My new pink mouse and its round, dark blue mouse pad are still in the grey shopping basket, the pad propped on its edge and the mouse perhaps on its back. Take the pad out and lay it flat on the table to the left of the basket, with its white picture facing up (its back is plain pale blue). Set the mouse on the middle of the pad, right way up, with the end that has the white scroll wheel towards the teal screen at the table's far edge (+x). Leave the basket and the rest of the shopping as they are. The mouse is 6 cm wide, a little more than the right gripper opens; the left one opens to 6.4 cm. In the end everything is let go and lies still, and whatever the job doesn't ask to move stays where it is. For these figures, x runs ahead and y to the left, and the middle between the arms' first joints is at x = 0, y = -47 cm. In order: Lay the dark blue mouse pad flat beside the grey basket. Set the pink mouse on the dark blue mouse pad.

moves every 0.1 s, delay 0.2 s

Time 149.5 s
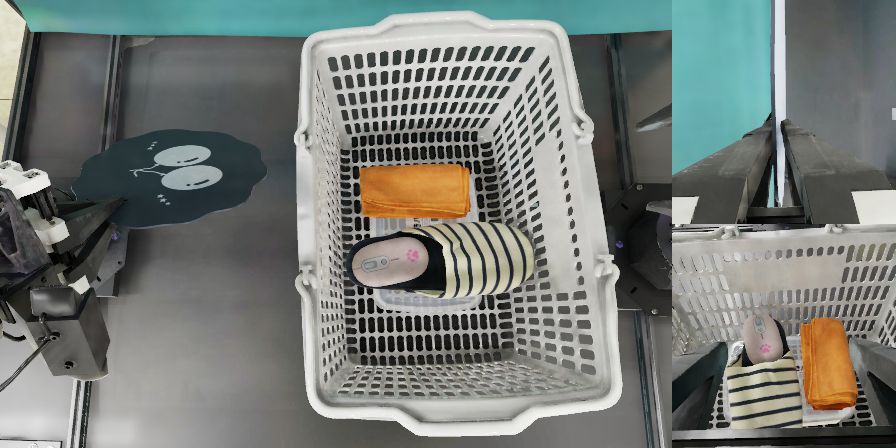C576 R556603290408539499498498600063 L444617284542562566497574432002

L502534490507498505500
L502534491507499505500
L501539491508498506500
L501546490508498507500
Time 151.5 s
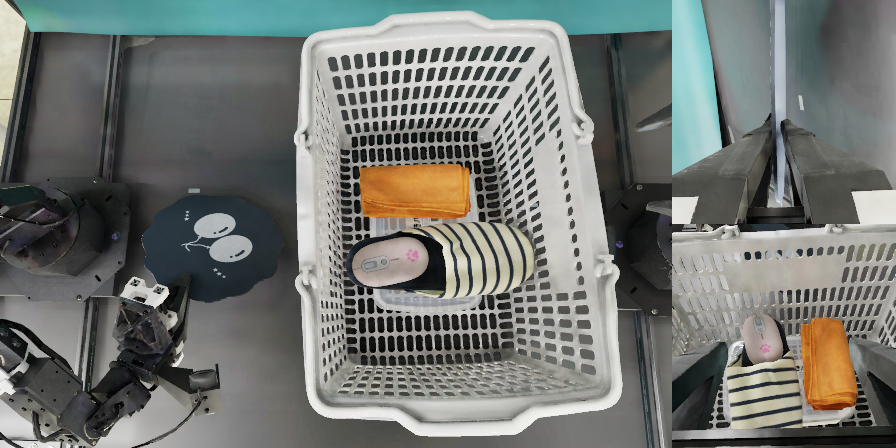C576 R556603290408539499498498600063 L445670273527556579489583445002

L496515505505498502500
L496515505505498502500
L496514505505498502500
L495514505505499502500
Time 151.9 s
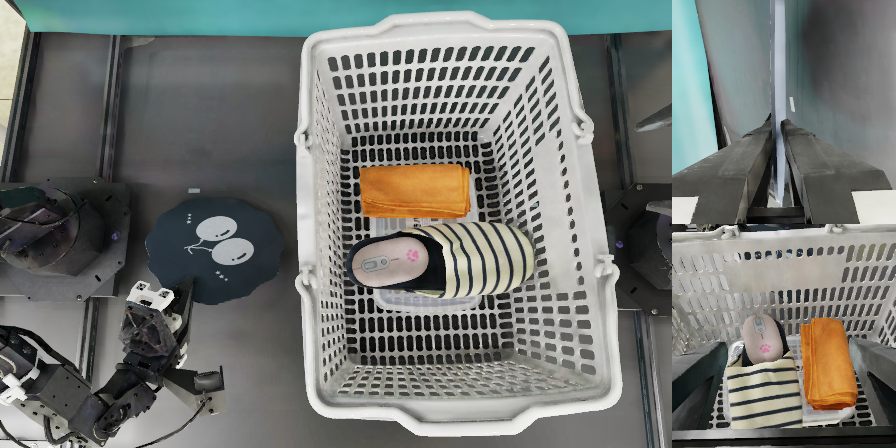C576 R556603290408539499498498600063 L445674273526556579488583445002

L495513506505499502500
L496510505505499502500
L496507507505498502499
L497506507505498502499
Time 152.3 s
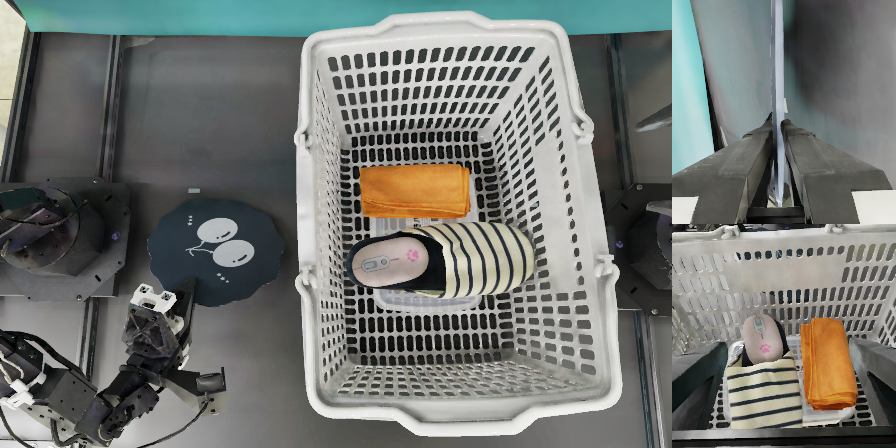C576 R556603290408539499498498600063 L444676272526555579487583446002

L496506507505498502499
L496506507504498501499
L497505507504498502500
L497504506504499501500
L498502504
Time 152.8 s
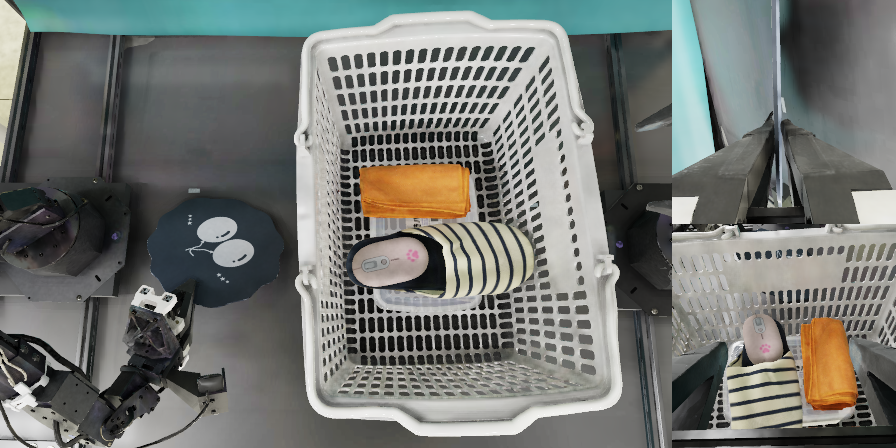C576 R556603290408539499498498600063 L444677273526554580487584447002

L499500503
hold
hold
hold
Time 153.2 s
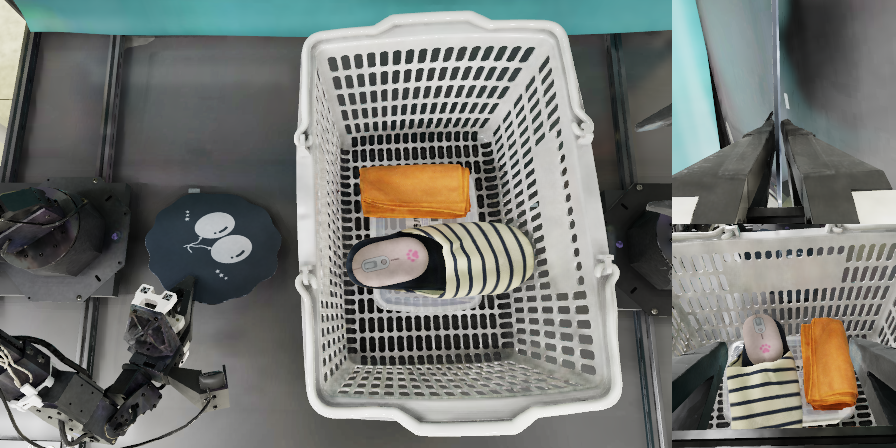C576 R556603290408539499498498600063 L443678274525552582487585449002

hold
L500504499499500500540
L500508499498500501540
L499512496496500502540
L498513494495499502533
L498515492493500502520
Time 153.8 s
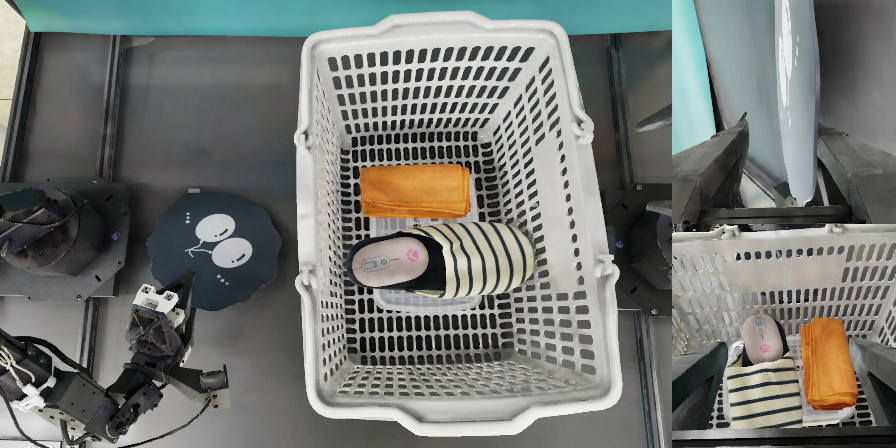C576 R556603290408539499498498600063 L443680273524554581486584448043

L498516490493500502508
L497517490492500502500
L497517490492500502500
L498514491492500502500
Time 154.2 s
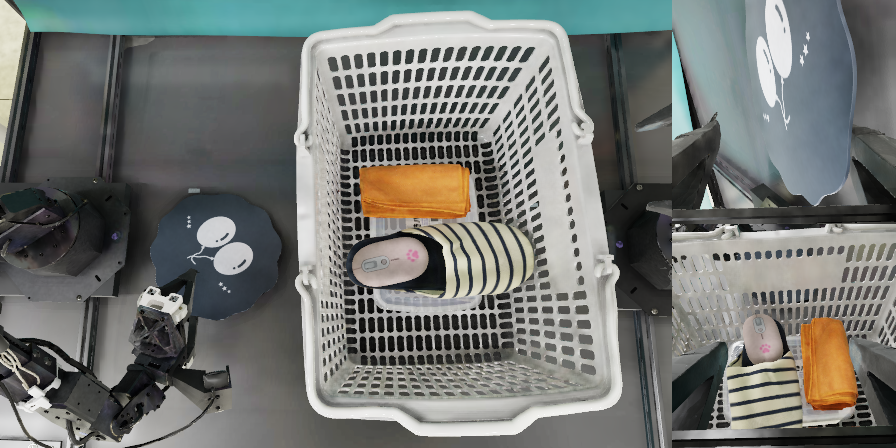C576 R556603290408539499498498600063 L442685271523561576484579441063

L498513493493500502500
L497511493495500502500
L497510492496500502500
L495506487
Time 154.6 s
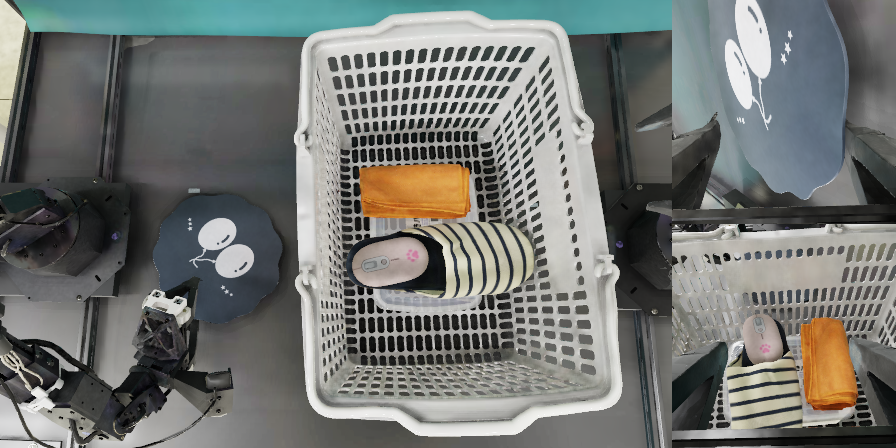C576 R556603290408539499498498600063 L442689269522566572483575436063

L494503481
L493500473
L492498469496501500500
L492489470493501501500
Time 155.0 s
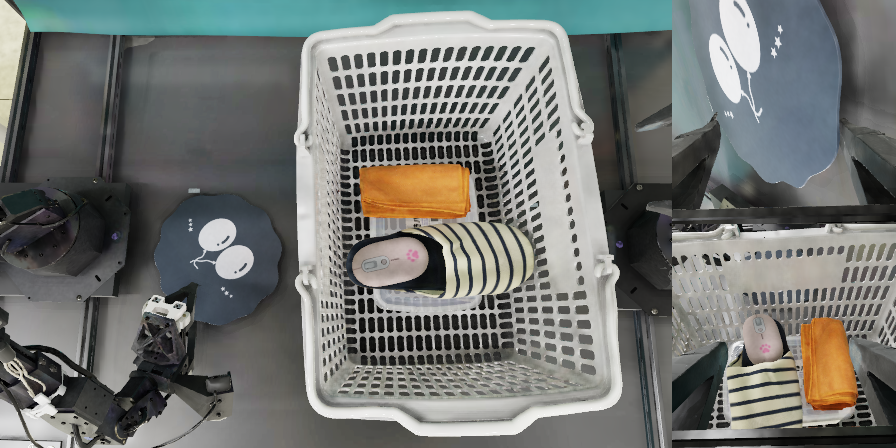C576 R556603290408539499498498600063 L440691264520567572483574435063

L494481473491501502500
L496468479488501503500
L498460484486501503500
L500470488489501501500
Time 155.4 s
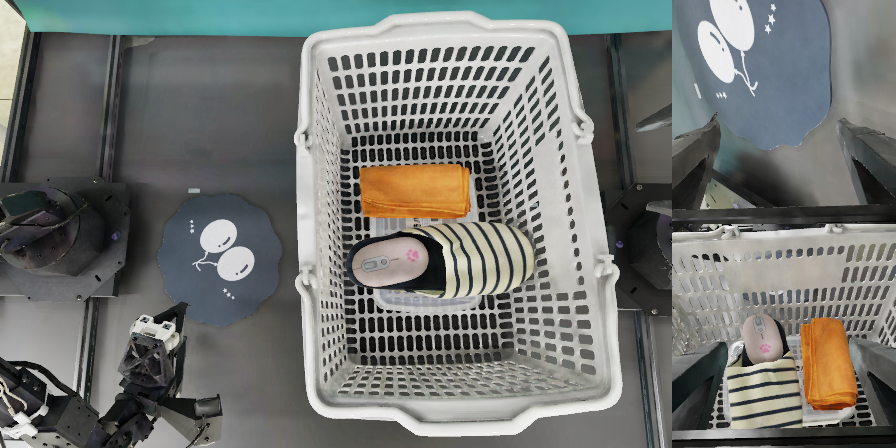C576 R556603290408539499498498600063 L437684258517573566479568430063

L502484492493500500500
L502494493496500500500
L502496494496500500500
L502496493496501499500
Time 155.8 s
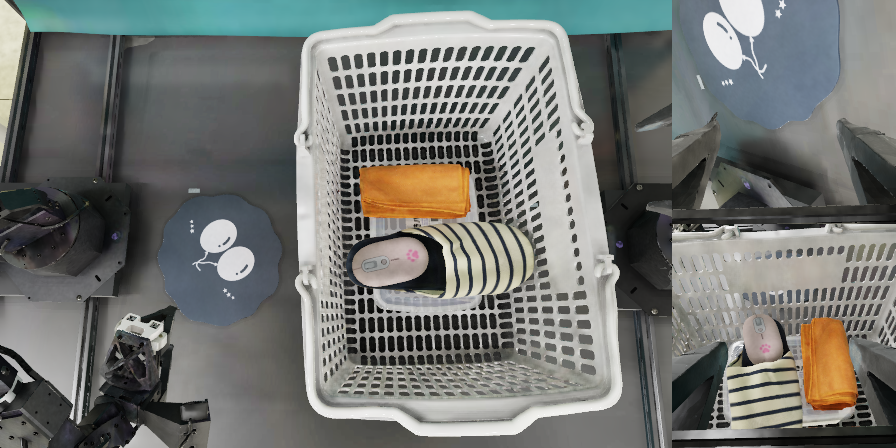C576 R556603290408539499498498600063 L436680257516577562479564426063

L503496494497501499500
L502497495
L501498496
L500499498
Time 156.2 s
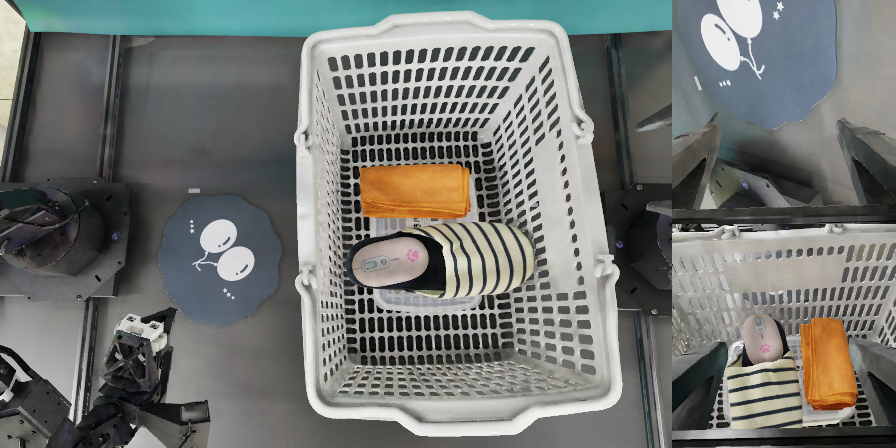C576 R556603290408539499498498600063 L437679255517578560479563425063

hold
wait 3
L506489500498499500500
L512477500496497500500
L518461503494495500500
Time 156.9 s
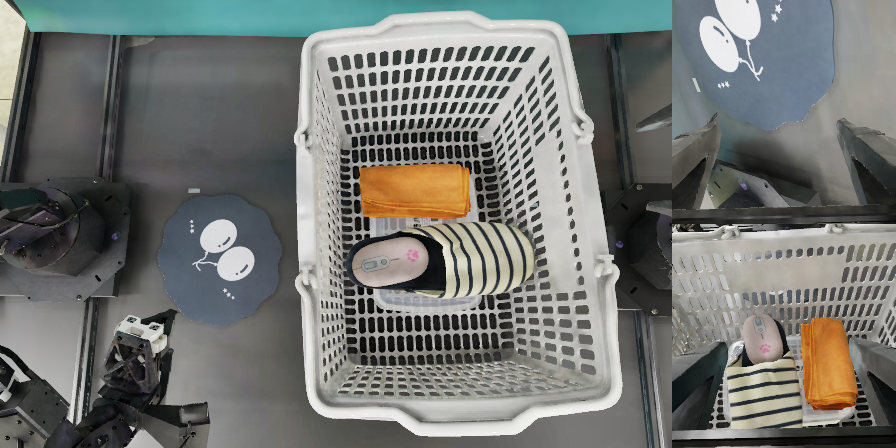C576 R556603290408539499498498600063 L437678255517579559478562424063

L522451506493493500500
L524444508492492500500
L525442509492492499500
L525442509491492499500
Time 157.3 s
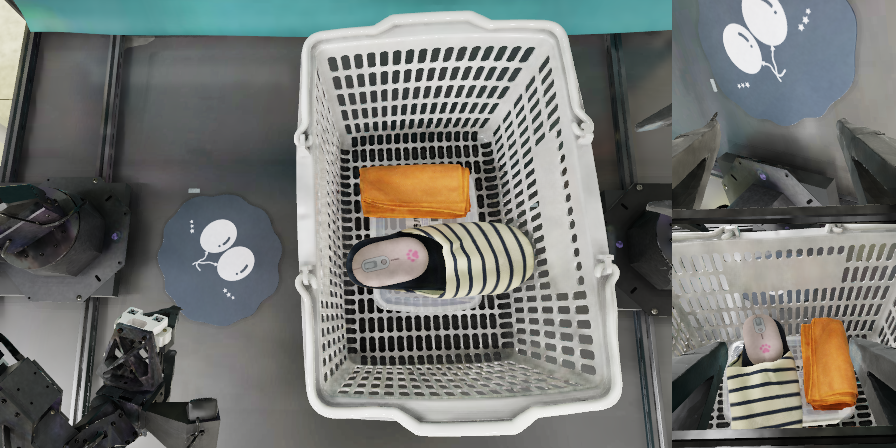C576 R556603290408539499498498600063 L444662256513584553482555418063

L525442509491493500500
L527443510491493500500
L529444511490493499500
L537450513489492498500
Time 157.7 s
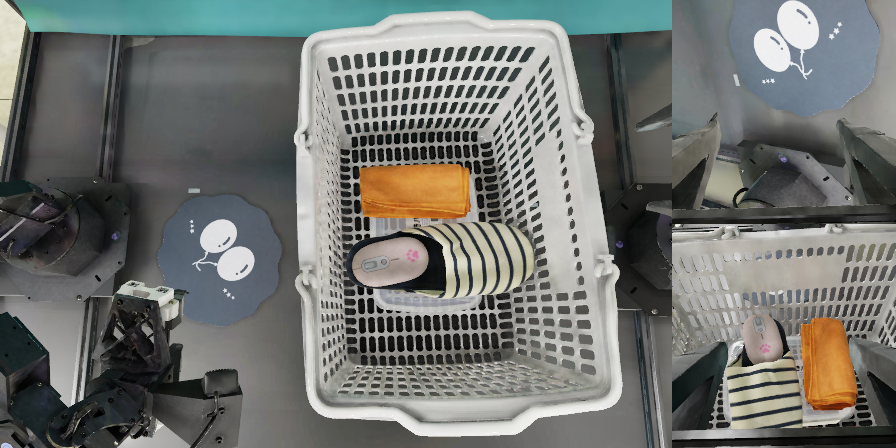C576 R556603290408539499498498600063 L453642259509589545488546412063

L544457515489492498500
L545473515491493498500
L544486513493494498500
L542492511493495498500
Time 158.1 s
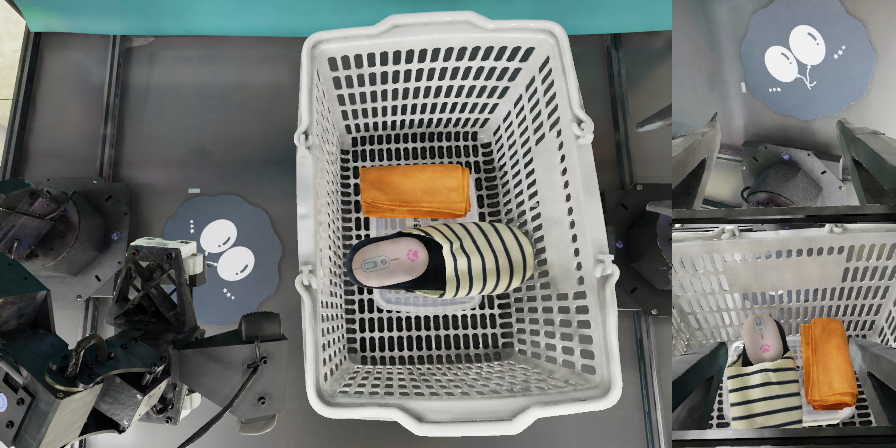C576 R556603290408539499498498600063 L467625264508594533497534406063

L528497507495497499500
L529500508496497498500
L534502509495497498500
L541502511494497497500
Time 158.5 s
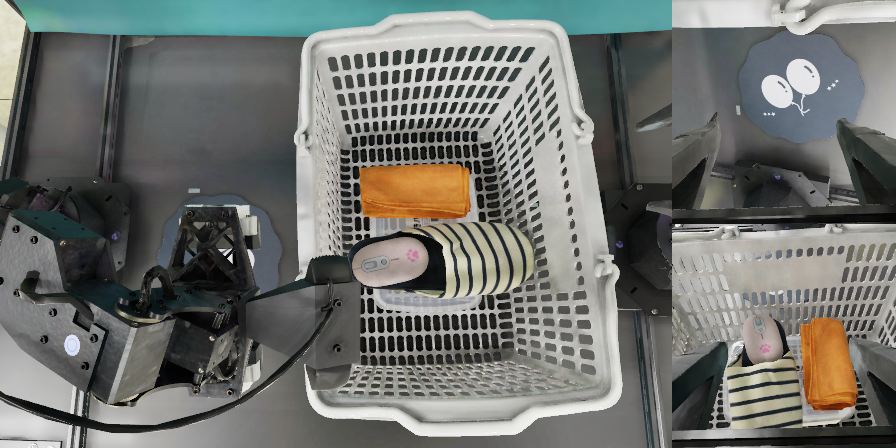C576 R556603290408539499498498600063 L478623267509596528502528404063

L530502510496497498500
L529506511496497498500
L534509509495497498500
L540512512493496498500
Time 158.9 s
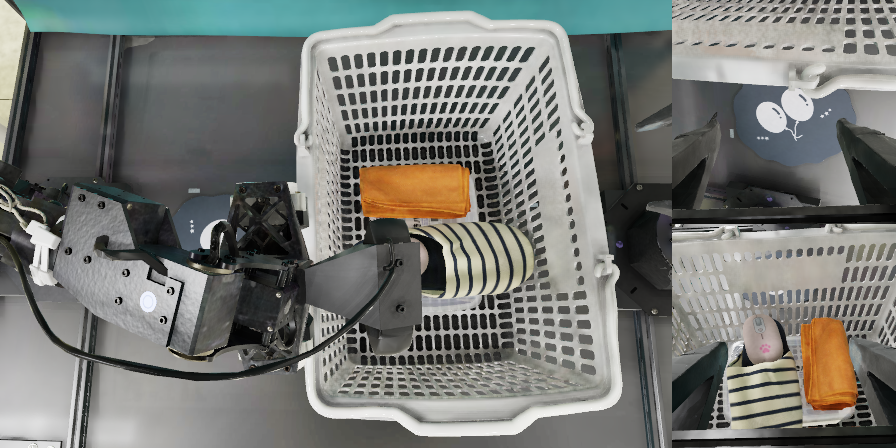C576 R556603290408539499498498600063 L488623271510597523506522403063

L529508511495497499500
L525514510495497499500
L525522508494497500500
L530528509493497500500
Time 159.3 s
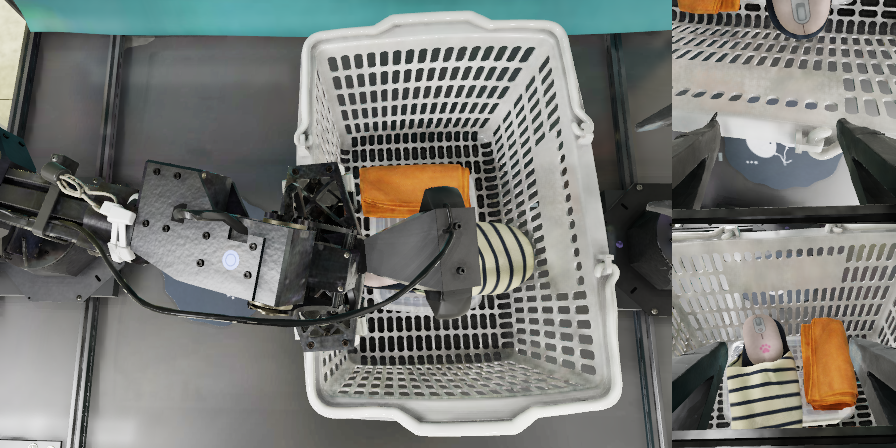C576 R556603290408539499498498600063 L499627274511598517511516402063

L527533511493496501500
L522537509493496502500
L518539506493496502500
L511528503495498502500
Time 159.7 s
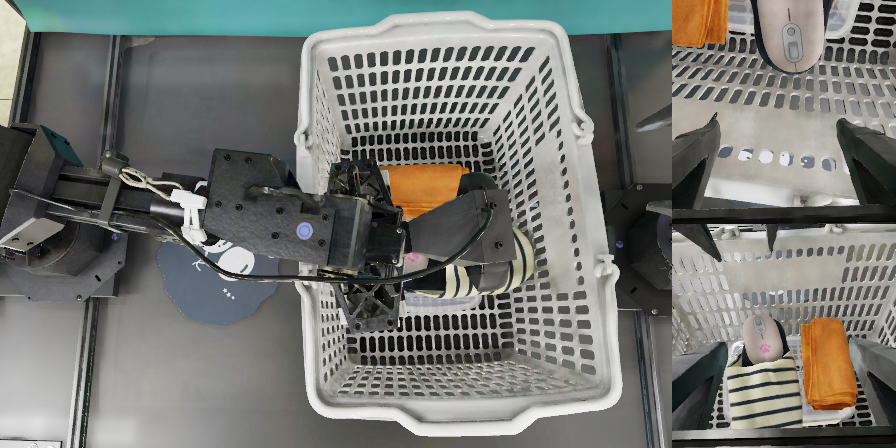C576 R556603290408539499498498600063 L507637277509599510515508401063

L508529503496497502500
L507529502496497503500
L506532503495497503500
L505528503496497503500
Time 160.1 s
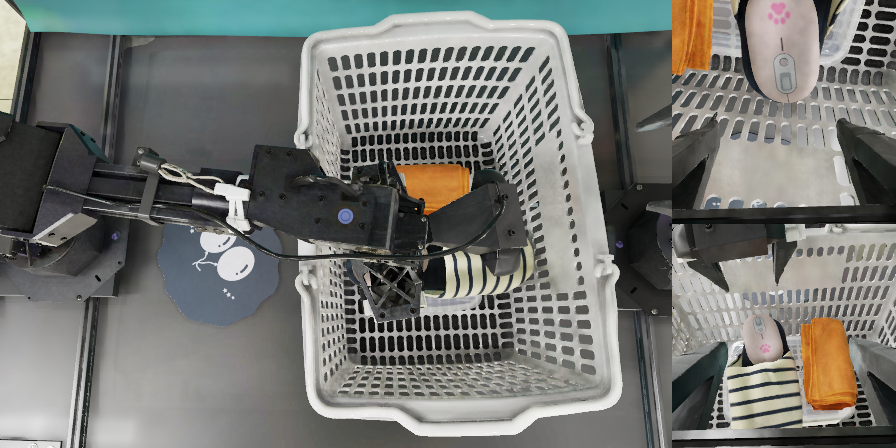C576 R556603290408539499498498600063 L511647278506600505517504402063

L504521503497497502500
L503518502497498502500
L503515502497498501500
L502514503498498501500
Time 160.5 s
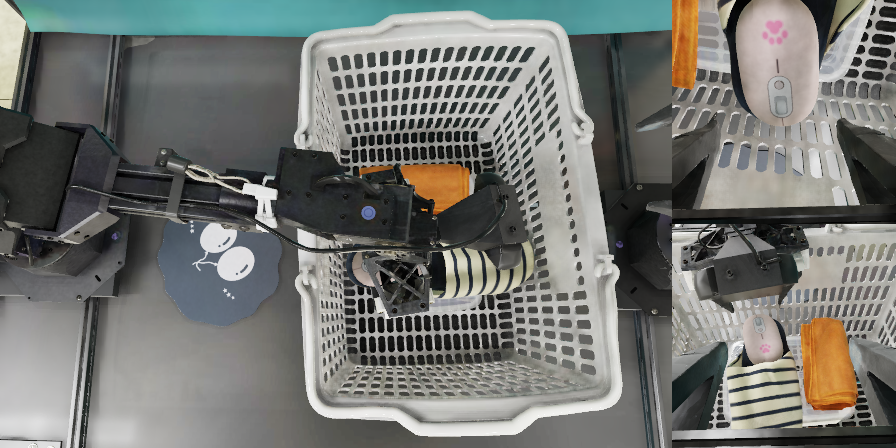C576 R556603290408539499498498600063 L512654278503600501520500402063

L501513503
L501512502498498501500
L501512502
L501511502498498502500
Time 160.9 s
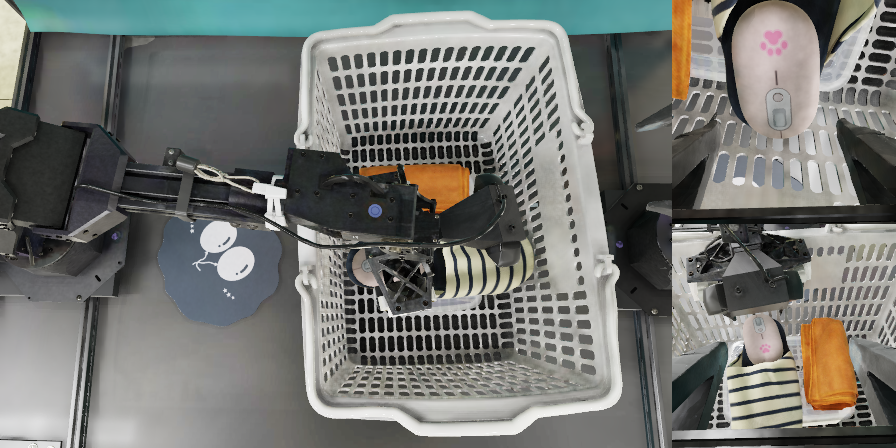C576 R556603290408539499498498600063 L513658279503600499521499402063

L501508502
L501506502
L501502502
hold
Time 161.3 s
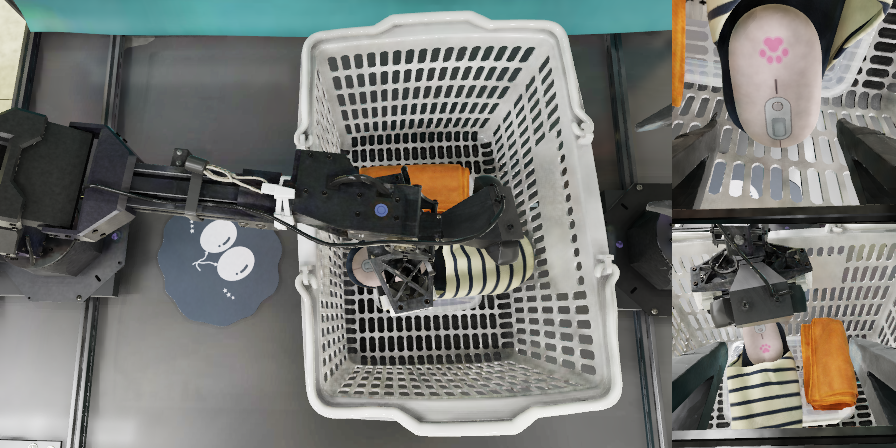C576 R556603290408539499498498600063 L513661279501600498522498402063

L502499501
hold
L501500501
L501500500
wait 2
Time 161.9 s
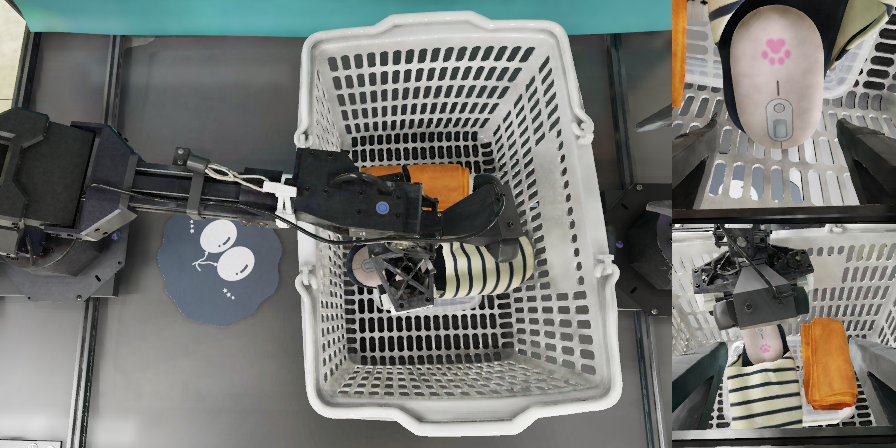C576 R556603290408539499498498600063 L513661279501600498522498403063

hold
L501507500
L502516501500498502500
L501520501
L499523502
L498515501
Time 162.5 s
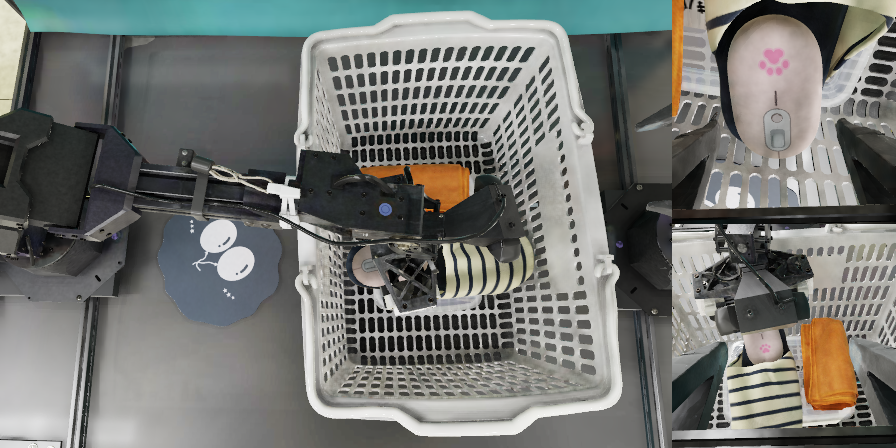C576 R556603290408539499498498600063 L514665279501600498524498403063

L498513500
L497513501
L497514501
L497511501
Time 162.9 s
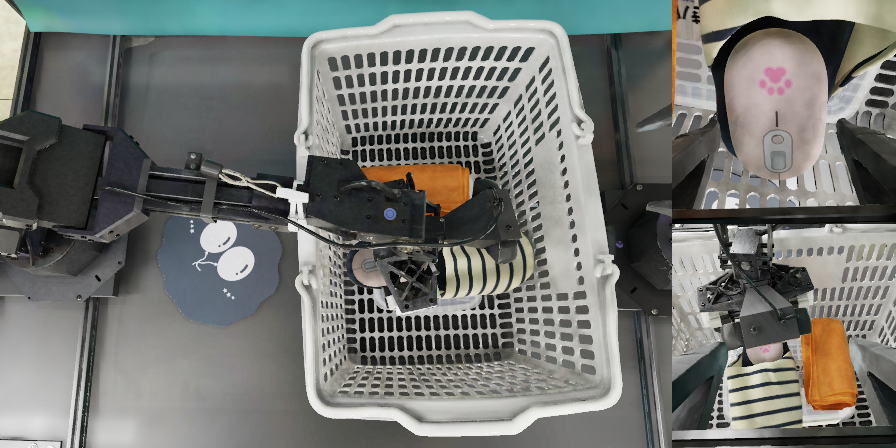C576 R556603290408539499498498600063 L514669279501600498524498403063

L497510500
L498510501
L497512500
L497512500
